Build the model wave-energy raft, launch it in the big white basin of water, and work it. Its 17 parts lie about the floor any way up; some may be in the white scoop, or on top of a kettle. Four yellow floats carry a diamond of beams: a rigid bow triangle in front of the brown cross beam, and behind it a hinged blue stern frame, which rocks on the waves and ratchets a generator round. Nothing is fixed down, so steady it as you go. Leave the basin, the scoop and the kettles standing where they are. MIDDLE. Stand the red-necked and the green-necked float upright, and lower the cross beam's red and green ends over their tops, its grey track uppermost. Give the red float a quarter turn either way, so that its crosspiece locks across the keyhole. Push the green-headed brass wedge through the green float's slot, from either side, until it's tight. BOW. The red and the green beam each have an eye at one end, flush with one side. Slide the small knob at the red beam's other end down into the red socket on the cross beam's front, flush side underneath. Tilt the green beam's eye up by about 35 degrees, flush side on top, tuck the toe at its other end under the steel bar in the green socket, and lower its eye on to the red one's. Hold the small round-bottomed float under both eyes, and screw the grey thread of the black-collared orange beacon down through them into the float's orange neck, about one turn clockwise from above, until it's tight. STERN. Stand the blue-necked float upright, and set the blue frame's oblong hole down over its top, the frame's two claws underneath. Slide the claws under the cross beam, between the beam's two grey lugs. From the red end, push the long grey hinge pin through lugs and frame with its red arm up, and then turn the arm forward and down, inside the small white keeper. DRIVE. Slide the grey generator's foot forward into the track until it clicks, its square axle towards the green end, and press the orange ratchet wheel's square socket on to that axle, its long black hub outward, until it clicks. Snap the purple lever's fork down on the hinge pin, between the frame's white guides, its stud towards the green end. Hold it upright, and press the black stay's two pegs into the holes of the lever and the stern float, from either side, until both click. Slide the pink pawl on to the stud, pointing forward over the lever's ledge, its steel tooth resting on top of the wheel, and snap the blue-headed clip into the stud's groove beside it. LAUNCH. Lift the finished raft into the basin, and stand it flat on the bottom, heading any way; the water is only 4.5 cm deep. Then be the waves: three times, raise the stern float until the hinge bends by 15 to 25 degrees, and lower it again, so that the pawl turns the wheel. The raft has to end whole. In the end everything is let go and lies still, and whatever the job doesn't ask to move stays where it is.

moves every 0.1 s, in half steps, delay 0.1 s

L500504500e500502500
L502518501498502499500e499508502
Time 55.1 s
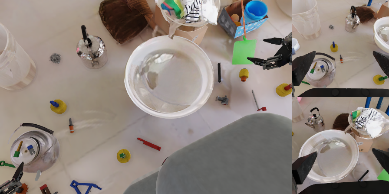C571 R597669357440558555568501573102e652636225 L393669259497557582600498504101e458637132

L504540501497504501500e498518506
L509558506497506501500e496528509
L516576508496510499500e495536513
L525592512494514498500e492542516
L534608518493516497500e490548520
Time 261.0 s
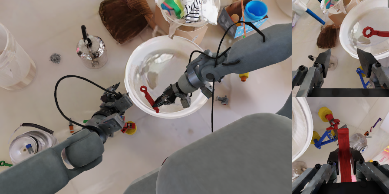C571 R505714314434572477474450417019e615591333 L479682324524558578556557440049e393603215

L501498503502502501500e499498502
L512492509506510507500e501490513
L526486517512520513500e504480529
L537482521516528519500e509468544
L548484521520536525500e513458554
L555486517523544530500e519448561
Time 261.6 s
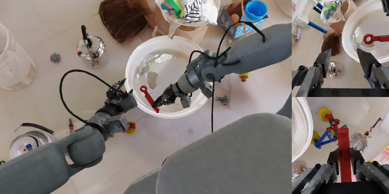C571 R505714314434572477474450417019e615591333 L487678328533552579536570439049e395597223

L559494508523548535500e526440564
L558502501523552541500e534432567
L554516489521556545500e542426564
L540528481520558549500e549422560
L524540473516558553500e556422554
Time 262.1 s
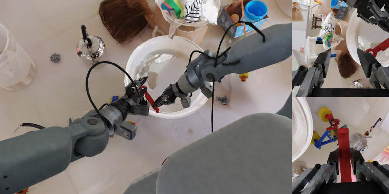C571 R505714314434572477474450417019e615591333 L504679326552552568477585452049e404581238

L503548471513556554500e560424545
L485550473512552552500e562428539
L467552474508544550500e562436533
L457546477506538545500e559444525
L457536483504532538500e548454519
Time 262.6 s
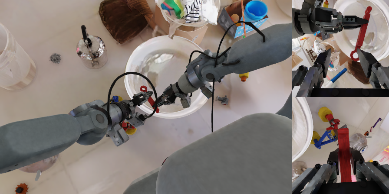C571 R505714314434572477474450417019e615591333 L502691317551570549427566482049e417565248

L458528492503524531500e538468513
L473516498502514518500e523480507
L487506501502504507500e509492504
L495502502
hold
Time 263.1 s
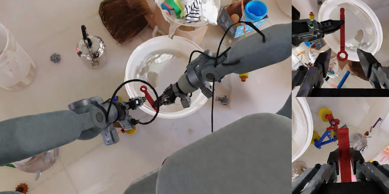C571 R505714314434572477474450417019e615591333 L496695316546577545417555491049e424560251

hold
hold
L504510506499500502486
L511518511500500500486
L516520515501502498490
L516520515
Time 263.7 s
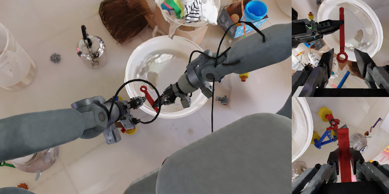C571 R505714314434572477474450417019e615591333 L498697317546577545417555491038e424561253

L514518514
L508510507
L506510507498500499494
L507512509498498499494
L509514510498500499495
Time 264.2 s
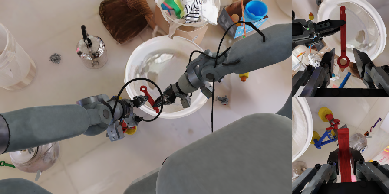C571 R505714314434572477474450417019e615591333 L500701320547577544417555491032e425565259

L510512508
L508512507
L508510507e490520509
L508510507e489520506
L506506507
